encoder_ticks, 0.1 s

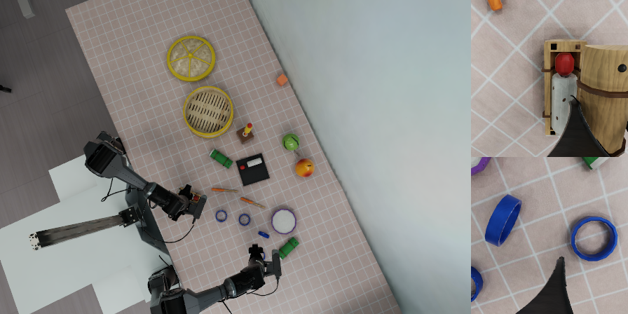R joints -11 108 -74 -1 53 11, 376 -373 65, 13 -4 -99, -36 -93 -1, 64. L joints -60 115 -88 1 66 -13, 203 -46 65, 0 0 -100, -73 -68 0, 38. Camera 407 -88 1199, 5 11 -99, 91 -42 0
1918,3271,1209,2032,2655,2179,64,1369,3360,1051,2059,2802,1897,38

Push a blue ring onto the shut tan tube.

1917,3273,1209,2028,2651,2180,64,1369,3360,1051,2059,2802,1897,31
